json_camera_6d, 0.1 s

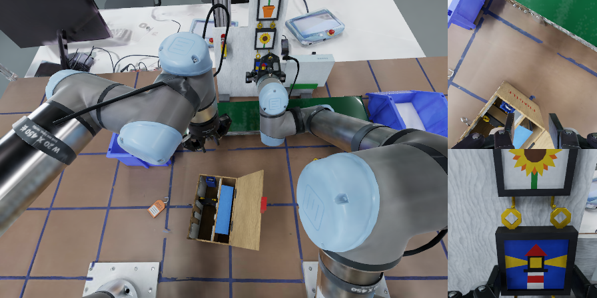R 153 -302 811, 5 -55 83, 100 0 -7, 72. L -40 -12 586, 6 41 91, 86 -48 16, 40. Camera 814, -6 -41 -91
{"right": {"position": [0.153, -0.302, 0.811], "rotation": [-0.038, -0.832, -0.553, 0.998, -0.002, -0.066], "gripper": 0.072}, "left": {"position": [-0.040, -0.012, 0.586], "rotation": [-0.507, -0.772, 0.383, 0.860, -0.484, 0.161], "gripper": 0.040}}

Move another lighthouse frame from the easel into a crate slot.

{"right": {"position": [0.152, -0.296, 0.806], "rotation": [-0.048, -0.823, -0.567, 0.998, -0.023, -0.050], "gripper": 0.060}, "left": {"position": [-0.037, -0.017, 0.586], "rotation": [-0.542, -0.752, 0.376, 0.838, -0.516, 0.177], "gripper": 0.040}}
